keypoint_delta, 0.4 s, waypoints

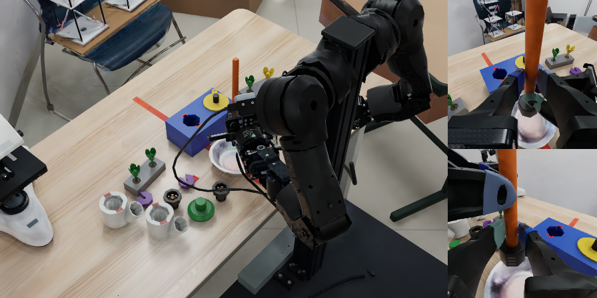R 31 963 948, -100 0 1, 1 1 100, 15. L 27 921 945, -25 17 95, 97 0 25, 15. Camera 1126, 0 74 67, 100 0 0

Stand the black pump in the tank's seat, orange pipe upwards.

R500500501500501490500501509 L500500500486499496515499504
